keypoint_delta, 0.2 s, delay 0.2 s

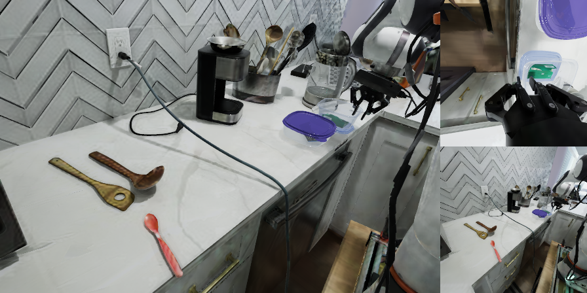R 546 402 934, -6 98 16, -74 -15 65, 30. Camera 471, 4 53 85, 100 -7 0

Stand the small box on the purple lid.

R497500495479496526523504487
